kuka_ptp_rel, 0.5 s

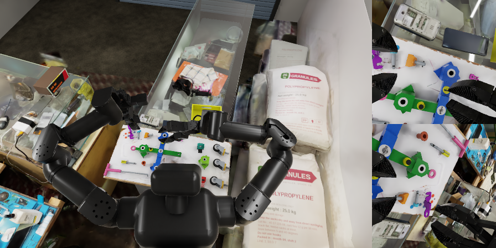R joints -96 -45 90 -124 -59 36 18, 409 81 110, 17 74 -65, 94 9 34, 31. L joints -100 56 -82 -113 20 62 -82, 465 208 131, 3 -26 -97, -100 -9 -1, 34. Camera -159 -7 1091, 55 -3 -84, -2 -100 3

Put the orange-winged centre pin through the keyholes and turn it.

R: PTP_REL {A1 5.64, A2 1.97, A3 -2.21, A4 10.05, A5 -9.49, A6 -1.69, A7 -0.56}
R: GRIP(30.7)
L: PTP_REL {A1 -1.46, A2 0.01, A3 -1.52, A4 0.16, A5 1.56, A6 -0.28, A7 1.13}
L: GRIP(35.8)
